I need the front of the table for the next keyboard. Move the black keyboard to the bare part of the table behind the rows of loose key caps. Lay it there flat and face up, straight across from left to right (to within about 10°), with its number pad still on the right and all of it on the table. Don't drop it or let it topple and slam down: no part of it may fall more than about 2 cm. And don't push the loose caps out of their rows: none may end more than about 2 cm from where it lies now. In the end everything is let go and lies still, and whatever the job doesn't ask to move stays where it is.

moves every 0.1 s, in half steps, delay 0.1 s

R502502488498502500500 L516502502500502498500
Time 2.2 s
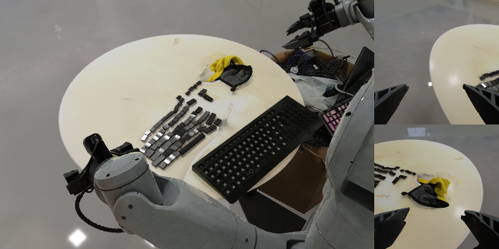C546 R581637479424560523528498596079e656622394 L451639358454558567582497558079e551633296

R507504477 L532504502500506498500
R513510460494502501500 L555508505501510496500
R516514450492504501500 L569512505501514494500
R520520435490506501500 L589518505501516492500
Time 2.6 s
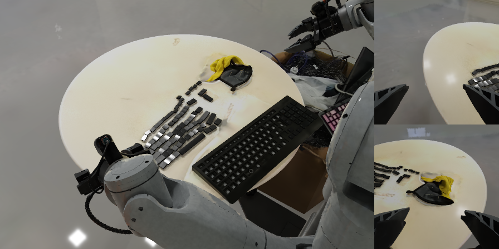C546 R582639474424561523529501596079e657622389 L458640359459559569584495554079e555633293

R523522425488508501500e522486417 L603520505501518490500e565494486
R526528418488508501500e521480409 L616524508500520488500e572490483
R530534414488506500500 L616526506501520490500
R528538414486508502500 L618534507500522488500
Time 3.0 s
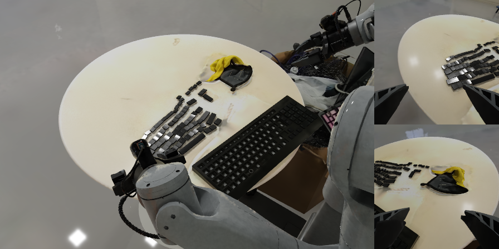C546 R586643459424561521534509594079e659620373 L479644360472561574590489542079e567631289

R526540418486508502500 L618536507500522488500
R526548420486508502500 L616540508500522488500
R523552423486508502500 L616546506500522488500
R520554431486508502500 L601550505500520488500e549466460
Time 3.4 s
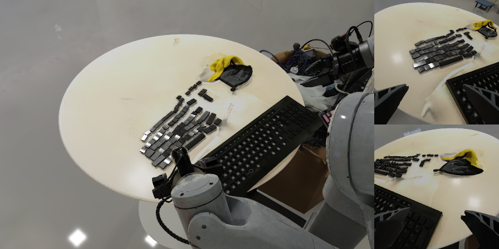C546 R591652443424561520538518591079e657616355 L502652362489562577594482528079e581626284

R517552441488506501500 L591550505501518490500e535468459
R515548456490506501500 L571550501499516492500
R510544467492504501500 L557546501499512492500
R505532477494502501500e506486487 L536534501499508494500
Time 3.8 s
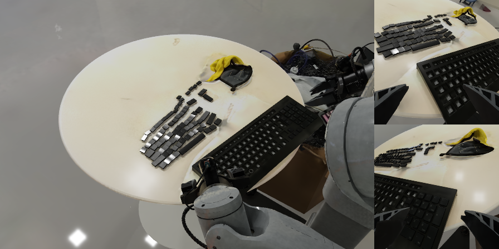C546 R594661433424562519541525588079e654611344 L518661363502562578596477516079e588621278

R504522485e511488495 L524524501500506496500
R505512491 L512512500e496496486
R501506496 L504506500e494496487
hold
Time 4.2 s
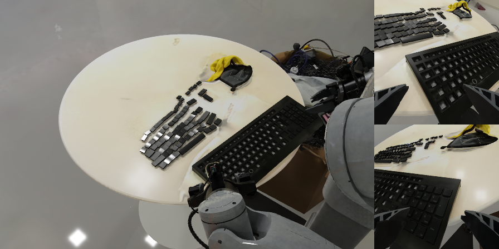C546 R595665430424562518542527587079e655610343 L522665363506562578596475513079e589620277

hold
hold
hold
R500510498500502500483 L502510500500500500484
R498520496500500500483 L504520500500500500484
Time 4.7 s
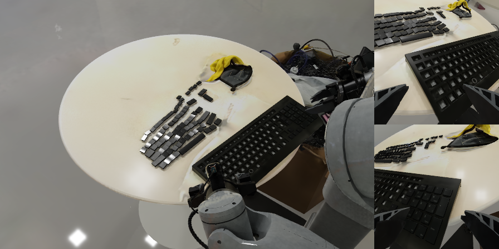C546 R595665430424562518542526587076e655610343 L522665363506562578596475513075e589620276

R493526493498500500490 L508526503500500498490
R491526493 L509528505
R489520493 L509522507
R489516493e508494501 L509516509
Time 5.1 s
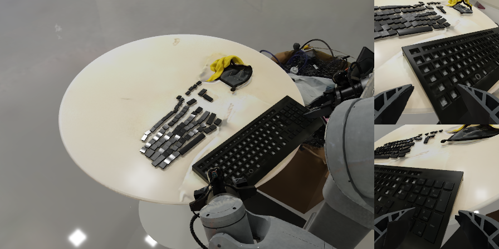C546 R594670429424562518542527587063e654610342 L523670363506562578596474513062e589620277

R487508492e512492500 L509508511
R490506487 L511506511
R489500489 L511502511
R486496488 L511498509
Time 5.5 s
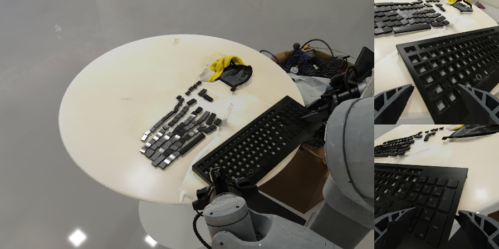C546 R592672428424562519543526586063e655609342 L525672365506563578596474513062e590619277

R486490488 L513490508
R486484488e516488500 L513484510
R485476490e520486501 L513476510
R487472490 L511470511
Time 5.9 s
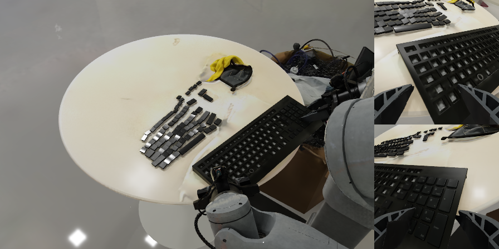C546 R592671427425563520545526586064e656608341 L525671365505564577596475515063e591619277

R485478490 L511476511
R485486492499496504500 L513486510
R487490492499496504500 L513492508
R485490492499496506500 L513492508
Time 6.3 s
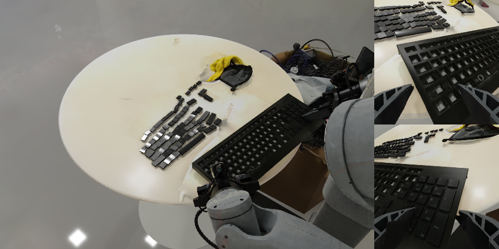C546 R593669427426564520545525586064e658606341 L525669365504564577596475515063e591619277

R485490492499496506500 L513492508
R485492492499496504500 L513492508
R485492492 L513492508
R485490492499496504500 L513492508
R485490492499496506500 L511492509
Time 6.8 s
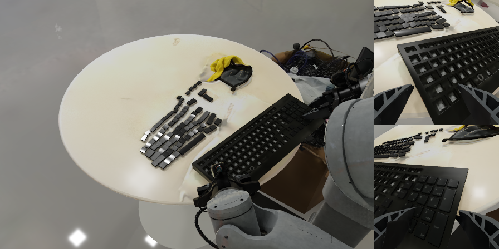C546 R593669427426564520544525586064e658606341 L525669365504564577596475515063e591619277

R485490492499498506500 L511492509
R485490492499498506500 L511492511
R485490492 L513492510
R485490492499496504500 L513492510
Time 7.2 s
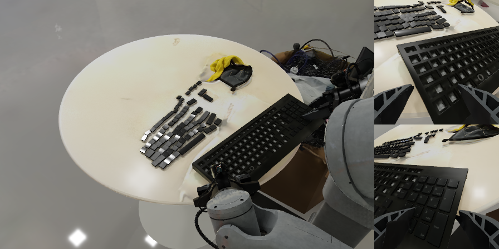C546 R593669427425564520545526586064e658606341 L525669365504564577596475515063e591619277

R485490492 L513490510
R481484492499496504500 L512484513
R477478493499496504500 L510478515
R472466500501496506500 L504466520
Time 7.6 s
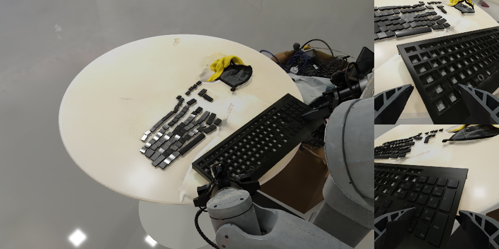C546 R592668427426564519545526586064e658607341 L524668365504564577596475516063e591619277

R466460504501496506500 L499458524506502499500
R453452514501494506500 L488452532506502499500
R444448519501494506500e507524537 L480450535506502497500
R429446529501492506500 L467448544506504499500
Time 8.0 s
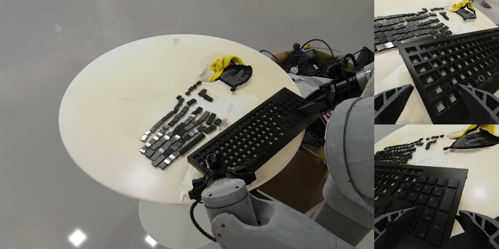C546 R588663430426564519545526586064e658609344 L521662368503564577595475517063e587621279

R419448532501492506500 L458450548
R408450542501492508500 L448454553506502499500
R405454544501492508500 L444458555
R401462547501490508500 L443466558506500499500
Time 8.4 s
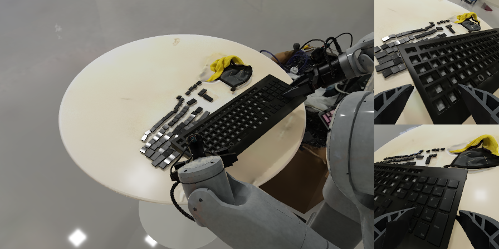C546 R576656439426564518543526586064e657617357 L509655375502564577595475519063e574628284

R401468545501490506500 L443472558
R403472544501490506500 L443478558504500500500
R401474545501490506500 L441480558
R403480544501492506500 L443484560504502500500
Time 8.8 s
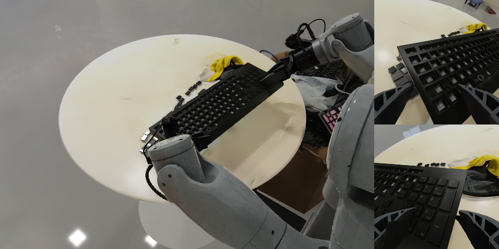C546 R560652450425564515540526588064e649626375 L495652384499564577595475521063e559632292

R403480542501492506500 L441486558504500500500
R403484542499492506500 L441488558
R403482542499490506500 L441488558504500498500
R403484542499490504500 L441488560
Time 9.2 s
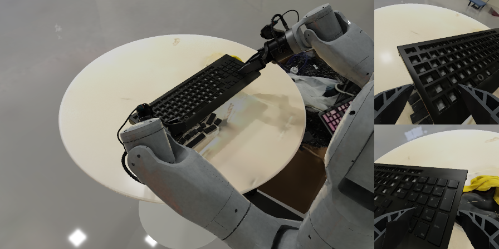C546 R544651461424564514538526589064e637630391 L481651393497564577594475524063e546633302

R405484544499492504500 L443488560504500500500
R404486542499492504500 L443490560
R405486544500492504500 L443492562504500498500
R404488542500492504500 L441494562e454474568
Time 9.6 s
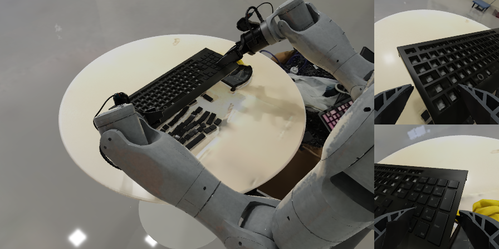C546 R527651472424564511535526590064e623629405 L467651402495564577593475526063e535629312

R405490544499492504500 L443494562504500500500e458470570
R405494544499492504500 L443494562506500497500
R404494542500492504500 L443498562
R412508537499494504500 L447510559506500497500
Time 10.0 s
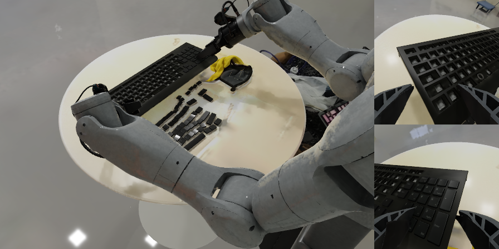C546 R511653483423564509532526591064e609623417 L453653412493564577593476528063e525623323

R416518535499494504500 L453520556
R438534522499494504500 L473536544
R455538510499494504500 L486542534504502498500
R471540498 L501544524
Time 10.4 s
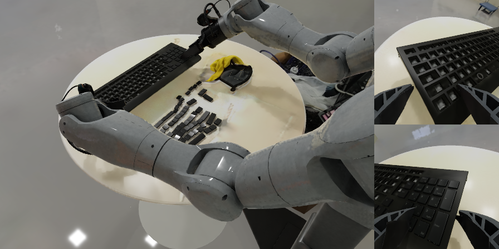C546 R499660490422563508530525592064e598615424 L442660418492563577593476529063e517616330

R479534493 L508536519
R483522490 L510524517
R484516488 L512516517
R484508488 L510508517
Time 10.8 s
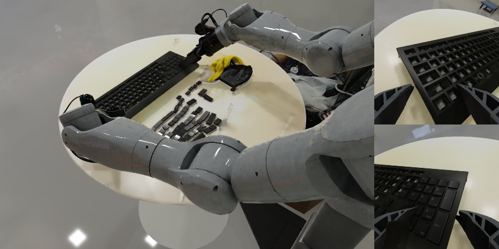C546 R498668492423563508530526592064e595613426 L441668419492564577592476529063e515613332

R484506486 L510506515
R484504486 L510502515
R484504486 L510502513
R486502488 L507500511
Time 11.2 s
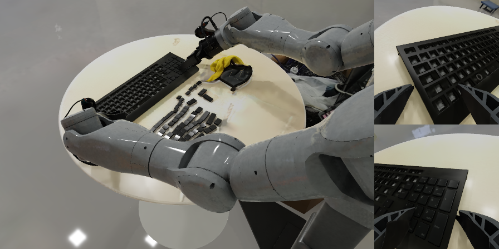C546 R498671492423563508530526592064e594612426 L441671419492564577592476529063e514612332

R489500489 L507500509
R491502491 L505498507
R493504493 L505502505
R497502494 L502502502
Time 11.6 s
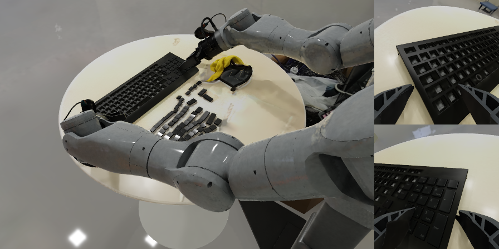C546 R498672492422562507529526592064e593611427 L441672420493563577593475529063e513612332

R500500496 L502500500
hold
hold
R498500496
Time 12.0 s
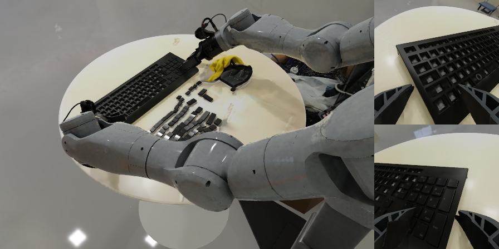C546 R498672492422562507528526592063e593610427 L441672419493562578593475528063e513611332

R498500496
R498500496
hold
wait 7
R500498502500500500516 L498498496500500500516
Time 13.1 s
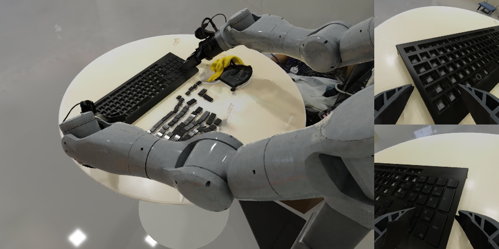C546 R498672492422562506528527592063e593610427 L441672419494562578593475528063e513611332

R503496506500500500516 L495496493500500500516
R508490513500502500509 L486492488500498500509
R513484521 L482488482
R517468524 L481474478
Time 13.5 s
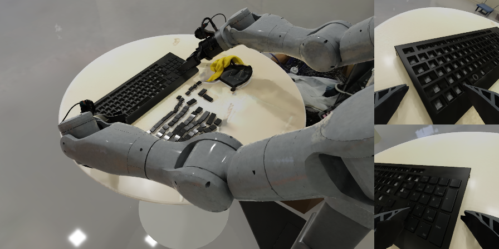C546 R498671492421562505527528592078e593610428 L441671419495562579592473527078e513612331

R521458524 L481462476
R531442518 L490448467
R540436511 L497438462
R549432504 L509436457497498504500
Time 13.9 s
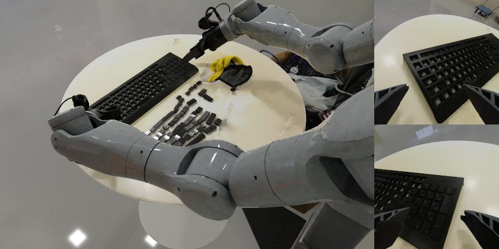C546 R502662493421562504527529592078e598612427 L440661415496561579592472527078e514614328

R554436495 L516438452497498504500
R552448494 L521452455
R545462492 L517464460
R530480498 L509486475
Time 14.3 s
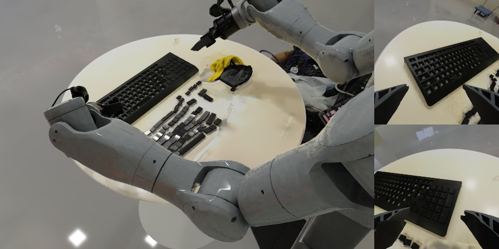C546 R510650490421561504527528592078e606617425 L445649407495561579592472527078e518620322

R515494506 L496498486
R507500509 L495504493
R507498511 L493504495
R507498511 L493504495
R505498511 L493504495
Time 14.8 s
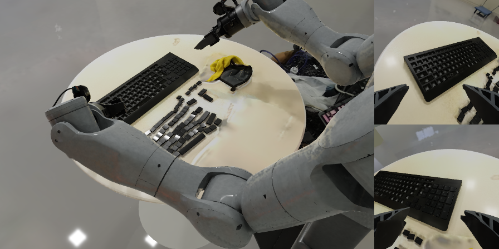C546 R512648490421562505527528592078e609618424 L446648406495561579592473527078e519621320

R505500507 L495502495
R503500506 L498500496
hold
hold
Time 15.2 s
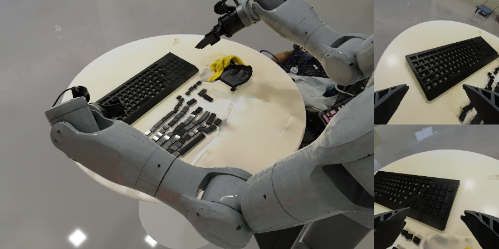C546 R513648490421562506528527592078e609618424 L445648405494562578592474528078e519621320

hold
hold
hold
hold
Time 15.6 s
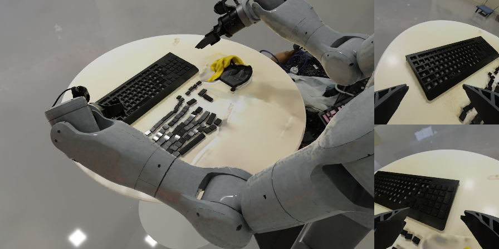C546 R513648491422562506528527592078e609618424 L445648405494562578592474528078e519621320

hold
hold
hold
hold
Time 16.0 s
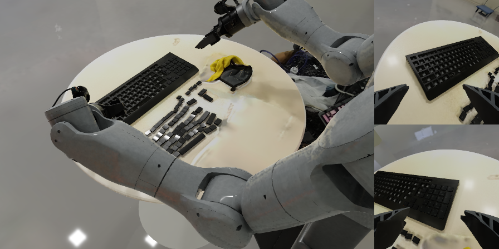C546 R513649491422562506528527592078e609618424 L445648405494562578592474528078e519621320

hold
hold
hold
hold
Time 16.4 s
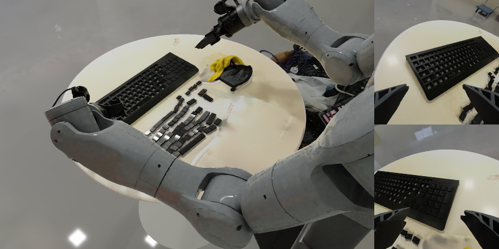C546 R513648491422562506528527592078e609618424 L445648405494562578592474528078e519621320

done
